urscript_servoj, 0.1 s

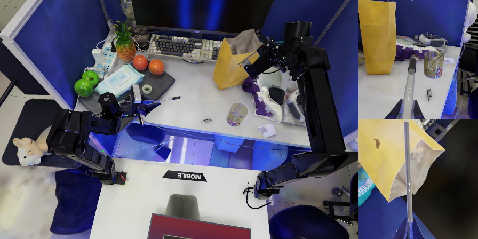R joints 9 84 100 -51 -6 -131, 417 -225 360, 77 22 -60, 30 70 64, 2. L joints -2 83 18 67 69 1, 275 136 178, 33 -94 0, -94 -33 1, 8. Camera -176 14 894, 47 3 -88, 9 -100 1
servoj([0.1559, 1.4701, 1.7422, -0.8872, -0.1129, -2.2799]) # right
rq_move(249) # right
servoj([-0.0323, 1.4534, 0.3068, 1.1634, 1.1975, 0.0107]) # left
rq_move(231) # left

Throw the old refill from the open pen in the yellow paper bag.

servoj([0.1274, 1.5152, 1.7796, -0.7555, -0.0973, -2.4319]) # right
rq_move(255) # right
rq_move(255) # left
